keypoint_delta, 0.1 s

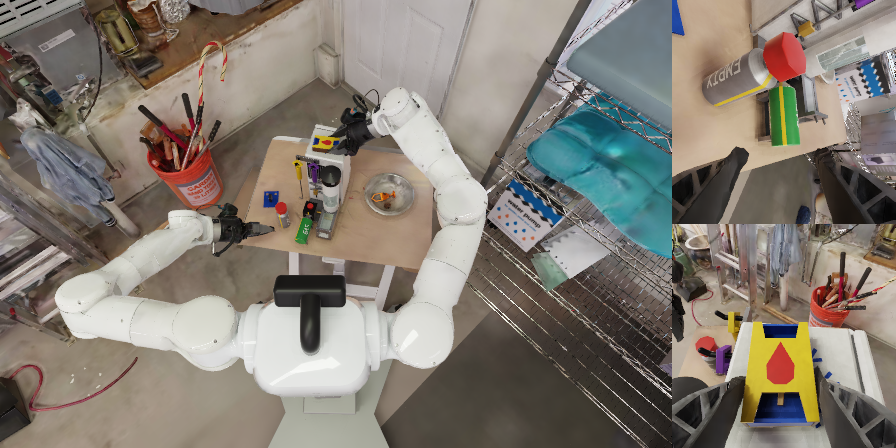R -14 921 737, -73 67 12, 16 0 99, 46. L -213 1093 528, 83 52 22, 56 -80 -22, 55. Camera 1199, 0 89 45, 100 0 0

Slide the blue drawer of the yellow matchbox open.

R500500500508500545493500455 L535479504487536472489501511
